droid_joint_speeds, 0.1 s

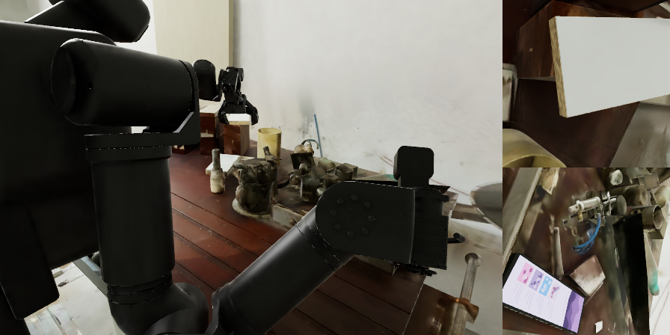R joints 7 -11 -46 -130 26 50 87, 380 -447 121, 75 30 -58, 38 -92 1, 95. L joints -77 27 -64 -63 121 26 79, 693 235 158, 51 29 -81, 53 -85 3, 94. Camera -168 -558 478, 70 60 -39, 65 -76 0

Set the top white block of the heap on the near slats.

[0.00, 0.00, 0.00, 0.00, 0.00, 0.00, 0.00, 0.00, -0.11, 0.32, -0.61, -0.31, 1.01, -0.05, -0.03, 0.00]
